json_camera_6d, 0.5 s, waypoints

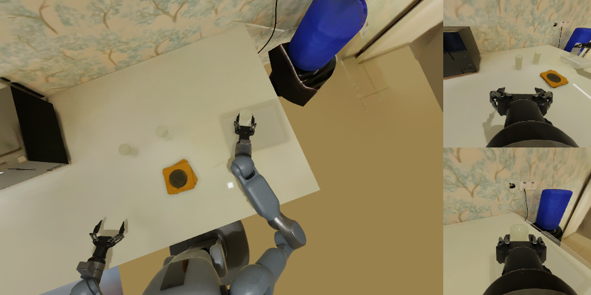R 120 -163 1157, 10 -84 53, 99 11 -3, 62. L -507 341 1084, 5 -72 69, 100 4 -3, 103. Camera 1273, 0 -13 -99
{"right": {"position": [0.120, -0.163, 1.157], "rotation": [0.034, -0.529, -0.848, 0.994, 0.107, -0.027], "gripper": 0.062}, "left": {"position": [-0.507, 0.341, 1.084], "rotation": [0.009, -0.689, -0.725, 0.999, 0.039, -0.025], "gripper": 0.103}}

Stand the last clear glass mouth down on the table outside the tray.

{"right": {"position": [-0.016, -0.142, 1.121], "rotation": [0.028, -0.519, -0.854, 0.997, 0.079, -0.016], "gripper": 0.020}, "left": {"position": [-0.507, 0.341, 1.084], "rotation": [0.009, -0.689, -0.725, 0.999, 0.039, -0.025], "gripper": 0.103}}
